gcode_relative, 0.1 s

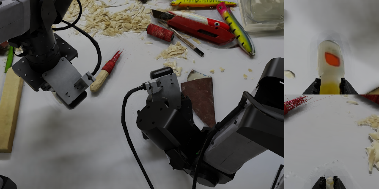R 243 -28 16, 84 25 -48, 29 -96 2, 9. L 248 169 59, -1 2 -100, -74 67 2, 19. Camera -112 -1 739, 44 0 -90, -1 -100 0

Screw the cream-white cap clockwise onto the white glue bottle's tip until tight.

T1 G91 G1 X1.3 Y1.2 Z-1.2 A0.1 B-0.2 C-0.2 S4.9
T2 G91 G1 X0.6 Y-0.3 Z0.0 A-0.1 B-0.1 C-0.2 S39.9
